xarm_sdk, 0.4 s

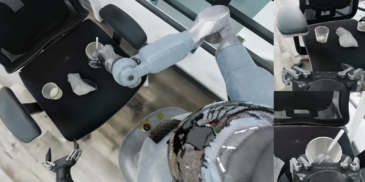R 539 -25 552, 74 7 -67, 9 -100 0, 82. L 300 320 568, 78 -24 -58, -29 -96 0, 104. Camera 138 57 1385, 16 -13 -98, -63 -78 0
right.set_servo_cartesian([539.4, -24.9, 551.6, -179.9, -47.9, 5.3])
right.set_gripper_position(674)
left.set_servo_cartesian([300.3, 320.4, 567.7, -179.7, -54.7, -17.2])
left.set_gripper_position(850)

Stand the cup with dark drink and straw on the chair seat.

right.set_servo_cartesian([539.1, -25.2, 526.7, -179.6, -48.2, 4.8])
right.set_gripper_position(651)
